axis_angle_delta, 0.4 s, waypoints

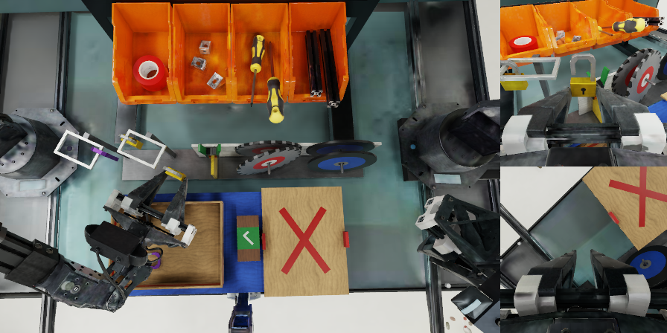R -209 -285 241, -20 17 -96, 66 76 0, 20. L -84 121 161, 89 -42 -18, -43 -90 0, 31. Camera -147 -6 682, 16 -2 -99, -2 -100 2

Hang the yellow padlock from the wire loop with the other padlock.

right position: 0.0 0.0 0.0; rotation: 0.05 0.45 -0.89 0.1
left position: 0.7 0.5 0.7; rotation: -1.00 -0.01 -0.07 0.9; gripper: 0.0
